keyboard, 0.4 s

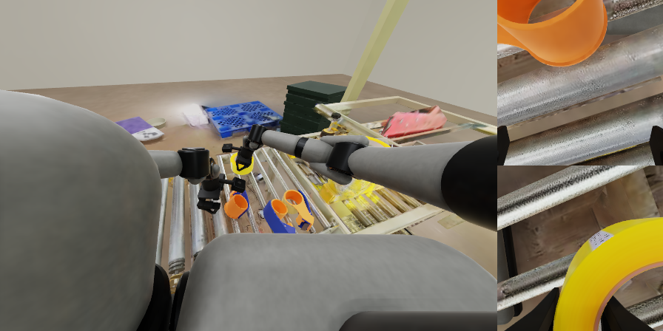R -34 490 497, -33 94 1, 9 2 100, 26. L -111 446 278, 1 100 -3, -1 -3 -100, 89. Base. Camera 544, 2 69 72, 100 -2 0

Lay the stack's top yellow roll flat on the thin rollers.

R> a3 r1 x26
